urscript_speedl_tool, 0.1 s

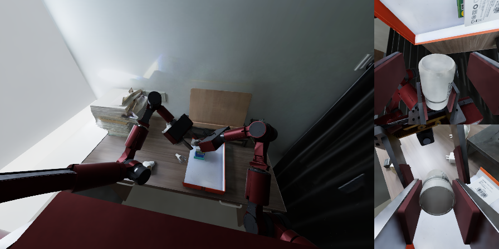R 60 497 417, -63 68 38, 65 19 74, 28. L 34 522 432, 69 61 -40, 51 -1 86, 62. Base. Head 10 42. Camera 704, 0 67 74, 100 0 0

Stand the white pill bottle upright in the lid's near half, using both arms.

speedl(in_tool([0.000, 0.000, 0.000, 0.00, 0.00, 0.00]), a=5) # right
rq_move(193) # right
speedl(in_tool([0.000, 0.000, 0.000, 0.00, 0.00, 0.00]), a=5) # left
rq_move(75) # left
set_base([0.000, 0.000, 0.00])
set_head([0.00, 0.00])
